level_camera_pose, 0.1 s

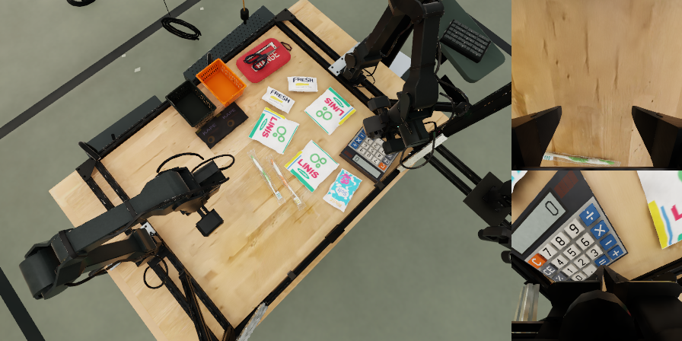R 414 838 345, 0 100 1, -21 -1 98, 0. L -164 745 87, 0 100 0, -67 0 75, 77. Camera 888, 0 97 25, 100 0 0
R603709336500600501479499598000 L459686272500600500433500575077

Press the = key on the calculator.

R599697336500600501479499598041 L459686272500600500433500575078
